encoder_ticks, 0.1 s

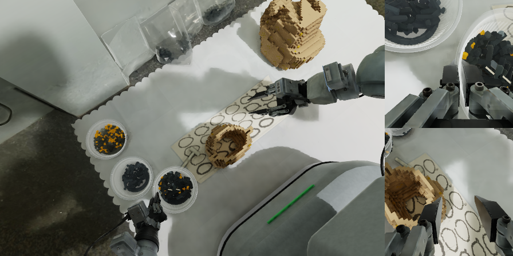R joints -88 47 10 117 7 -27 -23, 302 -96 211, 43 54 -72, 82 -57 6, 39. L joints 64 -21 36 -93 -78 -8 -1, 267 294 73, 49 -36 -80, -19 -93 30, 4. Camera 244 164 790, 18 -13 -97, -60 -80 0
1049,2583,2158,3382,2127,1743,1791,39,2780,1810,2462,994,1162,1956,2035,4

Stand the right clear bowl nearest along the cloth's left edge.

1157,2571,2082,3348,2089,1723,1702,38,2813,1841,2470,1010,1147,1912,2066,0
